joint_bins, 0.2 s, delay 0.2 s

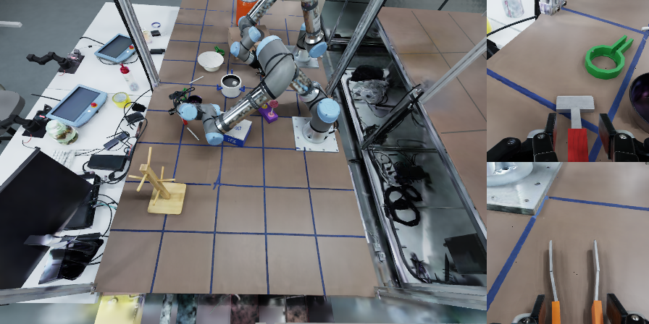R joints 105 -64 110 -87 -88 -178, 269 -152 20, -75 -17 -64, -22 98 0, 60. L joints -73 -136 -84 -34 41 70, 813 276 74, 39 -66 -64, -86 -51 0, 44. Camera 467 1124 1014, -4 -47 -88, -100 -2 5

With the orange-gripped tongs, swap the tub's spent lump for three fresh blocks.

128 127 129 127 128 128 122 128 128 128 128 128 128 127
